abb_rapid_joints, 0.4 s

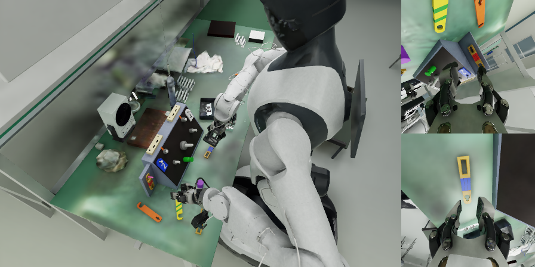R joints -33 -56 0 -114 -49 2 75, 275 -35 52, 15 18 -97, 98 -13 13, 35. L joints 148 -37 -99 -134 -100 -18 17, 284 334 142, 82 -5 -57, 37 80 47, 42. Camera 48 628 995, 26 -56 -79, -91 -41 0
T_ROB_R: MoveAbsJ [-33.3,-55.7,0.2,-114.1,-49.0,1.5,74.6], vmax, fine, tool0;
T_ROB_R: g_MoveTo 35.0;
T_ROB_L: MoveAbsJ [147.8,-36.8,-99.0,-133.5,-99.6,-18.3,16.7], vmax, fine, tool0;
T_ROB_L: g_MoveTo 42.3;

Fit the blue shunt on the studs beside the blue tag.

T_ROB_R: MoveAbsJ [-31.3,-45.4,-8.0,-126.4,-61.4,11.1,75.3], vmax, fine, tool0;
T_ROB_R: g_MoveTo 35.5;
T_ROB_L: MoveAbsJ [151.6,-34.3,-99.3,-132.5,-90.3,-16.7,13.7], vmax, fine, tool0;
T_ROB_L: g_MoveTo 41.1;
